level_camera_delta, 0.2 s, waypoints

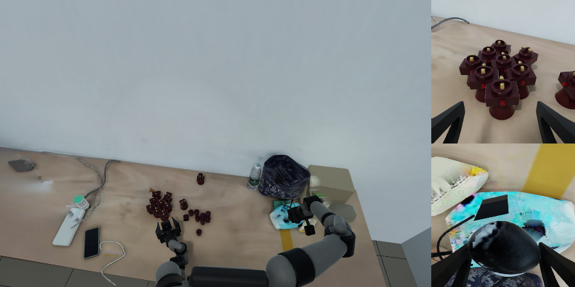R 437 1157 522, -5 99 16, -97 -1 -24, 65. L -245 1163 496, -40 21 89, 91 0 41, 71. Camera 1240, 1 74 67, 100 -1 0

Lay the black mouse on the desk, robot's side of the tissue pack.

R499500500501500500494 L500500500500500500501
